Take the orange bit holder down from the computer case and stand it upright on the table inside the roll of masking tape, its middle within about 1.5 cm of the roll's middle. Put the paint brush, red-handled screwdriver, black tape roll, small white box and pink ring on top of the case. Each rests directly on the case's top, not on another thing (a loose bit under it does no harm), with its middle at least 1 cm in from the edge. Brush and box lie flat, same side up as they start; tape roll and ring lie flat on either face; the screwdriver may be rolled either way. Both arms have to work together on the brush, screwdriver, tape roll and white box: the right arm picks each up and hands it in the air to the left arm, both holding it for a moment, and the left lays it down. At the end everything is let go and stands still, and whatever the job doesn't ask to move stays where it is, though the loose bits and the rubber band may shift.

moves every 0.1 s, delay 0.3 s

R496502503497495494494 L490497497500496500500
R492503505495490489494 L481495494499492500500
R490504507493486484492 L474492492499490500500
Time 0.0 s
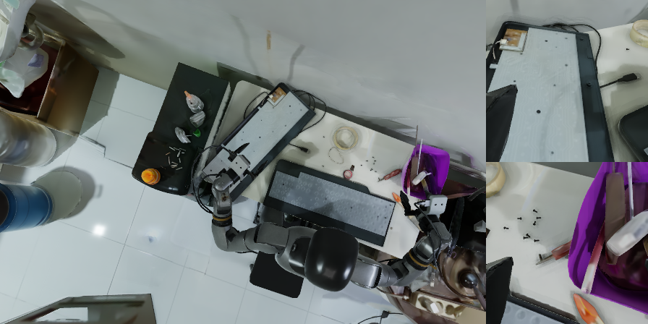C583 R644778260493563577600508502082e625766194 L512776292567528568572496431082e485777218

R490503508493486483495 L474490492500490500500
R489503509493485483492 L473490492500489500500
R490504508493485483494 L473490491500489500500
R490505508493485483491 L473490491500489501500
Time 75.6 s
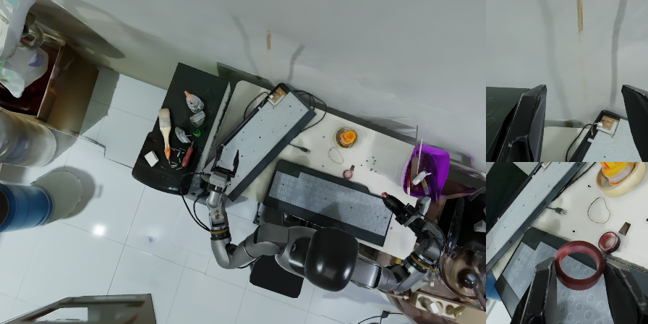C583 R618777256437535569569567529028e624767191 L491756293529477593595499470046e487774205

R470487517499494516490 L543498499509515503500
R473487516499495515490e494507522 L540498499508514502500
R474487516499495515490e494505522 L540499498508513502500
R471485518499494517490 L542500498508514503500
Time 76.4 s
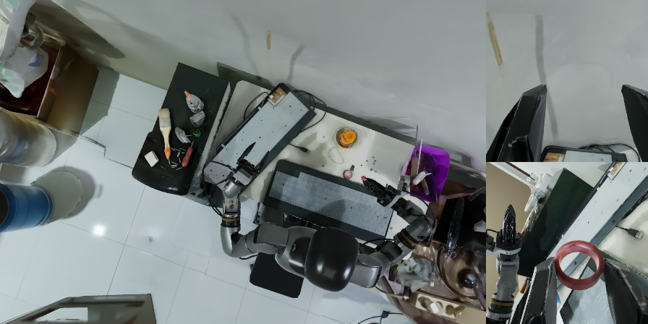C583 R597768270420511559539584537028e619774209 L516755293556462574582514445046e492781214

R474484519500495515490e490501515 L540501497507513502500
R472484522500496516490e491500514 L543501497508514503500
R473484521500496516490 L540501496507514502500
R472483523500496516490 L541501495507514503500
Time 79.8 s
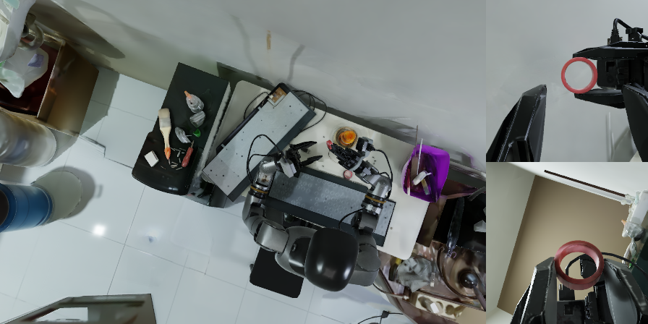C583 R567753295419466548484591538028e601774232 L561754292586455524545544422046e508788240

L509498505
L506500503
L505500503
L506499503
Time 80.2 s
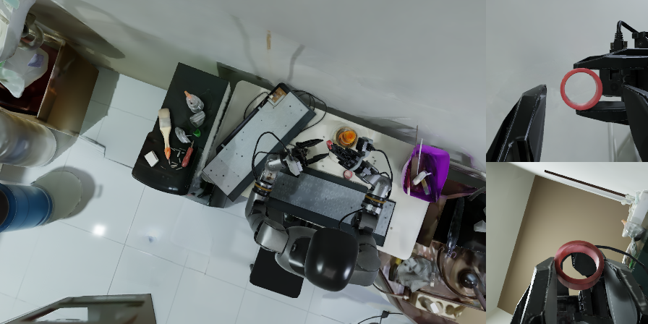C583 R567753295419466548484591538028e601774232 L565752293586455524545544422046e510788242

L508497504
L507498503
L504500503
L502502502
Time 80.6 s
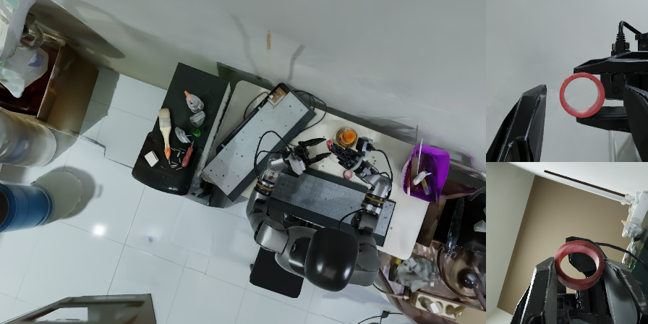C583 R567753295419466548484591538028e601774232 L567752294586455524545544422046e511788243

L501501502499500499460
L501501502499500499460
L500500501500500500470
L501500500500501500473
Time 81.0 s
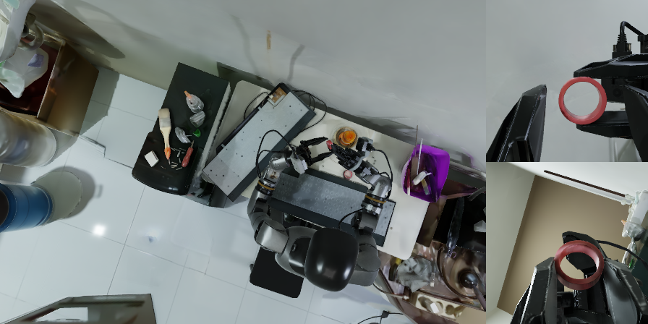C583 R567753295419466548484591538028e601774232 L568751294586455524544543422038e512788244

L501500500500500500473
L500500500500500500473
hold
hold
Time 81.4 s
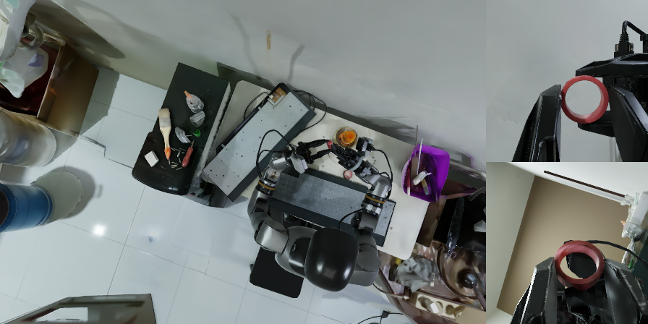C583 R567753295419466549485591538028e601774232 L568751295586455525545543422027e512788244

hold
hold
R500500500500500500516
R500500500500500500516
R500500500500500500513
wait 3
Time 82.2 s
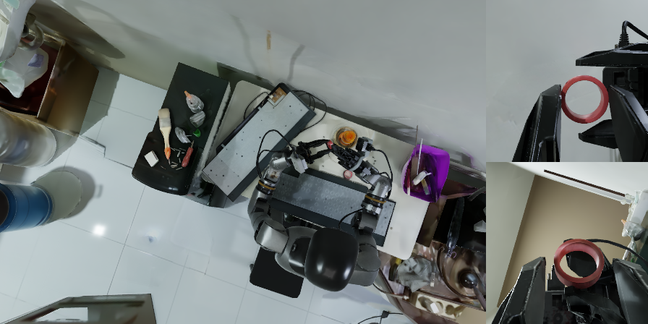C583 R567753295419466548484591538041e601774232 L569751295586455525545543422027e512788244

hold
R506502497 L491499500499500500490
R510504494 L482498500498499500490
R515509491500501496500 L469497500494496501490
R517511490500502493500 L461497500491494501490
R518513490501503491500 L457497500488492501490
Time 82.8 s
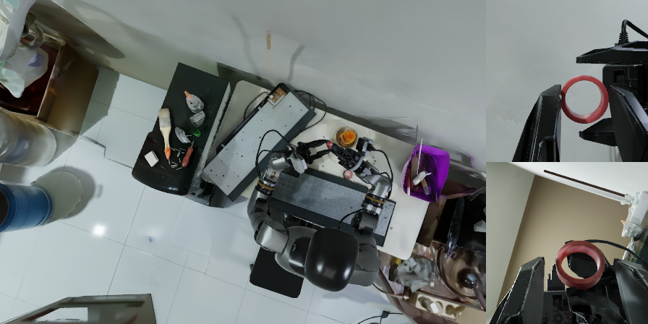C583 R567753295419466548485591538042e602774232 L567752294586456525545543421027e511788243

R512509493501502493500 L471495501492494499490
R509511495501502490500 L471496500491494500490
R508513495500503487500 L465498500489492501490
R508515495500504486500 L463500500488492501490
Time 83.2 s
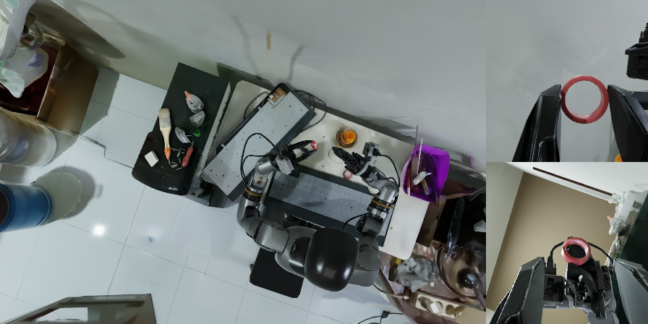C583 R573757292418472550492592538042e606774229 L555752294585462535549536420027e502787237

R508515495500504486500 L462497500489491501490
R509516496500504485500 L459498500487490501490
R509515496500504486500e513498490 L462499500488491502490
R509516496500504485500e513498489 L462498500488491501490
